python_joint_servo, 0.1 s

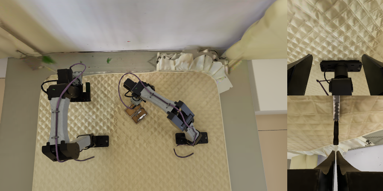R joints 50 122 96 -68 21 -81, 319 -75 79, 23 -29 -93, 75 66 -2, 3. L joints 4 83 78 -75 1 5, 242 329 185, 18 0 -98, -1 -100 0, 86. Camera 70 -11 1111, 19 -1 -98, -3 -100 0
right.servo_j([0.874, 2.128, 1.672, -1.189, 0.372, -1.410])
right.gripper.move(0.003)
left.servo_j([0.077, 1.442, 1.363, -1.317, 0.013, 0.081])
left.gripper.move(0.086)

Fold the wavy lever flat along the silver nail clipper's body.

right.servo_j([0.907, 2.156, 1.629, -1.126, 0.370, -1.389])
right.gripper.move(0.002)
left.gripper.move(0.087)
